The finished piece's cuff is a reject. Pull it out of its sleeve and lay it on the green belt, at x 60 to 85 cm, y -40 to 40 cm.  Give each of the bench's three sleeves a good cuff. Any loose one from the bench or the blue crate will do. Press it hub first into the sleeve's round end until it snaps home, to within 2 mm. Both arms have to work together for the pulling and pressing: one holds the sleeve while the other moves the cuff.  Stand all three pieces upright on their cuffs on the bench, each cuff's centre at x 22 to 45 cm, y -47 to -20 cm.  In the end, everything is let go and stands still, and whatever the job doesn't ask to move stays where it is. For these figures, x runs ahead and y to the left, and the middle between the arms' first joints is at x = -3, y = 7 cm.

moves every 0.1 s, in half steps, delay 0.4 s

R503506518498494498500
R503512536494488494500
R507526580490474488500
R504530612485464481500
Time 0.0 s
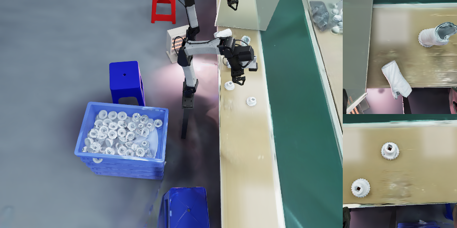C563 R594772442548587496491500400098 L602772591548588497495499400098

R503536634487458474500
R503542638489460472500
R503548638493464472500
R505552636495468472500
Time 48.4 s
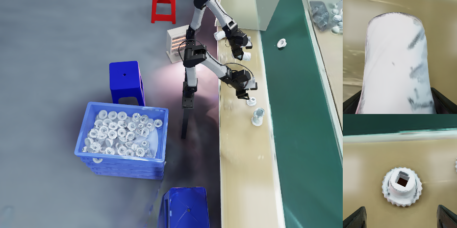C563 R620828449569572494489502401068 L616824525547588493511486402058

R502496500 L531472467428448567490
R502496500 L529470467429448569490
L529470469429448571490
L529468469429450573490
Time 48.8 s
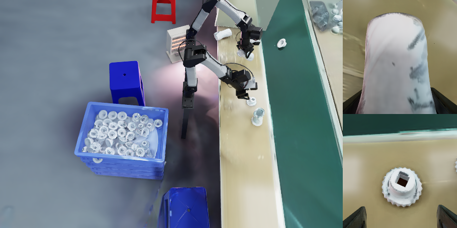C563 R620828449569572494489502401068 L623824526520596479542472414058

L529472471431452573490
L531476471431454571490
L523492473440464560490
L517506473450472552490
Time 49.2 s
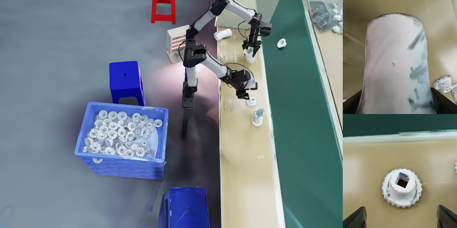C563 R620828449570571494489502401068 L630824526499588453575470442058

L509508476463484533490
L505504476475490519490
L501488480482496511490
L493484486486496509490
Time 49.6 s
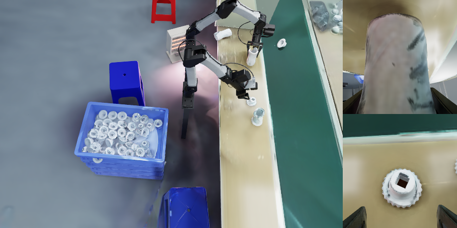C563 R620828449570571494489502401068 L636827526486566426596490472058

L494488488490498508490
L492490490490498508490
L492490490492498508490
L492490490492498508490
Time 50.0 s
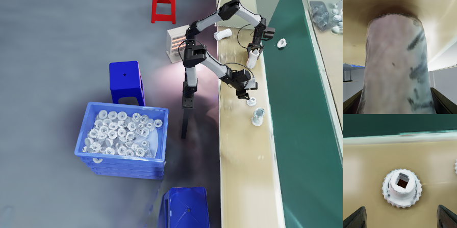C563 R620828449570571494489502401068 L638830524485557419597495478058

L492494492494498506490
L492496494496500506490
L494496496
L500494496
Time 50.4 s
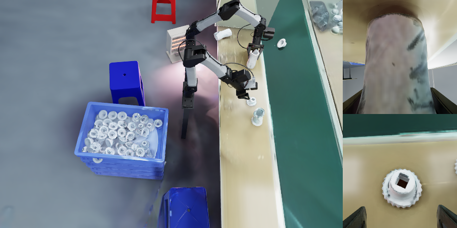C563 R620828449570571494489502401068 L638829523485555418598496479058

L500496498
hold
hold
R510514498 L500502500498500498490
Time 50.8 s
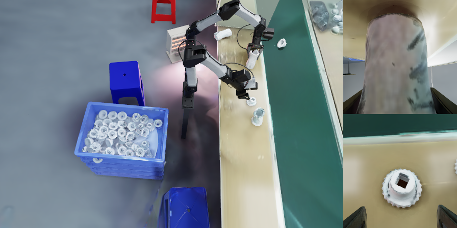C563 R620828449570571494489502401068 L637829523484553417598498480058

R520526497 L502504500
R534556495 L500514502494500498490
R542590492500502510500 L498522506492500498490
R540598492500502512500 L494524506492500500490
